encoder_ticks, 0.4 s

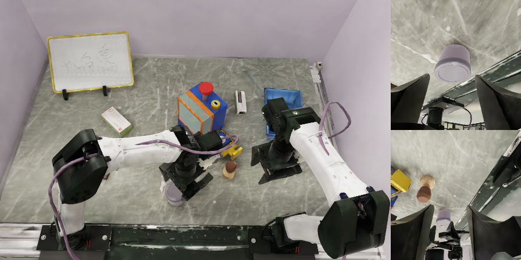R joints 14 73 61 -81 2 87, 169 -232 142, -3 -4 -100, -96 -29 5, 55. L joints -63 110 82 -60 -1 -14, 146 10 67, 3 -3 -100, -75 -66 0, 79. Camera -175 -14 938, 52 -3 -86, 1 -100 4
2205,2883,2742,1129,2070,3043,55,1330,3302,2981,1363,2032,1894,79

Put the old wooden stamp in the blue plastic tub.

2365,2979,2810,1197,2153,2992,56,1344,3238,3026,1262,2033,1903,79
